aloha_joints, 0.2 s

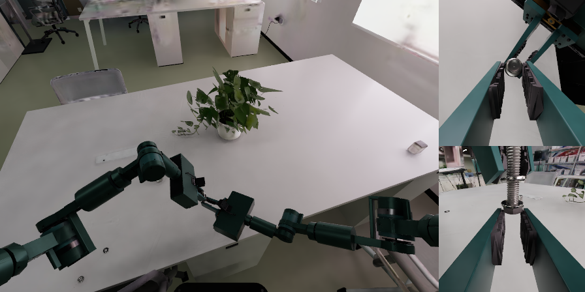R joints -67 84 24 -47 28 -28 2, 424 55 121, 47 87 -15, 88 -48 0, 16. L joints 47 91 -45 -79 -38 86 16, 427 72 170, 7 -39 -92, -98 -18 0, 19. Torso joints 19. Base. Camera 59 2 853, 66 0 -75, 0 -100 0
[0.821, 1.581, -0.790, -1.371, -0.658, 1.505, 0.283, 0.23, -1.163, 1.458, 0.415, -0.814, 0.495, -0.482, 0.032, 0.20, 0.019, 0.000, 0.000, 0.000]

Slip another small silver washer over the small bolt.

[0.824, 1.581, -0.789, -1.364, -0.656, 1.497, 0.286, 0.44, -1.162, 1.464, 0.414, -0.812, 0.492, -0.485, 0.032, 0.00, 0.019, 0.000, 0.000, 0.000]
